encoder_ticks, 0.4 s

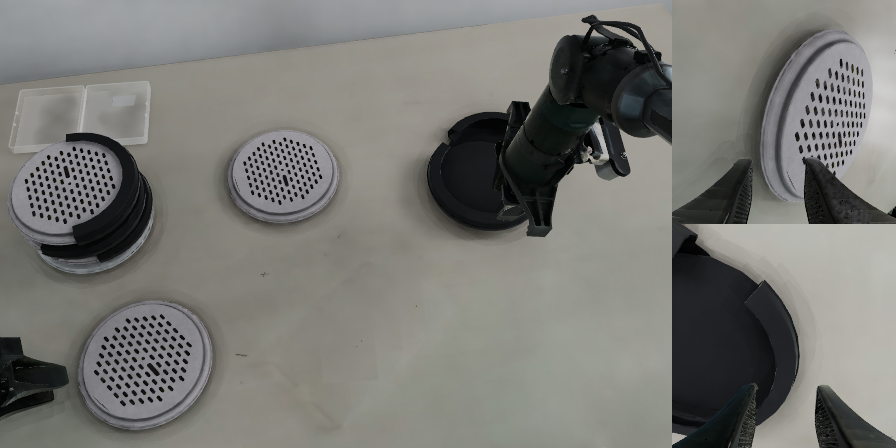R joints -1 112 -75 7 56 93, 376 -294 79, 5 10 -99, -99 16 -4, 34. L joints 30 108 -33 -62 53 63, 248 244 46, 17 -68 -71, 18 -69 70, 30. Camera 7 -28 709, 50 -8 -86, -16 -99 0
2035,3319,1194,2126,2684,3111,34,2387,3281,1674,1342,2650,2763,30

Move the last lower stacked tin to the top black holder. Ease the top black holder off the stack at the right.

2042,3332,1207,2126,2657,3136,34,2371,3302,1675,1311,2634,2785,20
